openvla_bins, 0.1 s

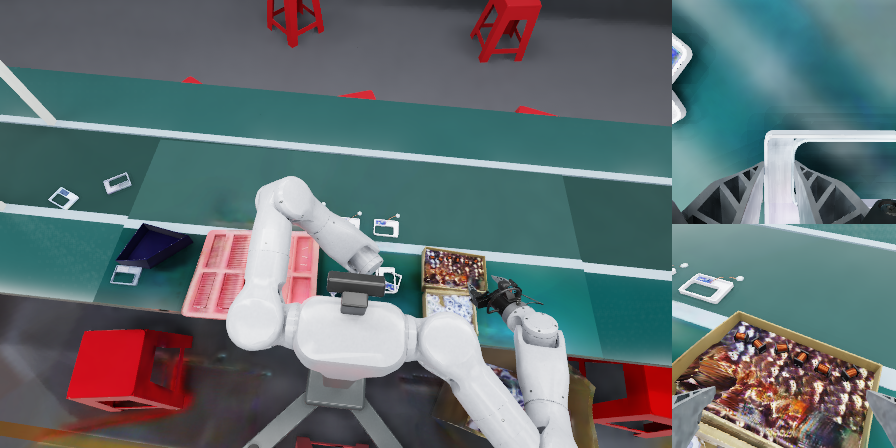R 457 180 1140, -22 -42 88, 96 -23 13, 82. L 66 211 1273, -3 46 89, -78 55 -31, 16. Camera 1266, 2 -46 -89

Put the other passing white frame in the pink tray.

128 128 128 128 128 128 253 111 124 120 128 121 120 0
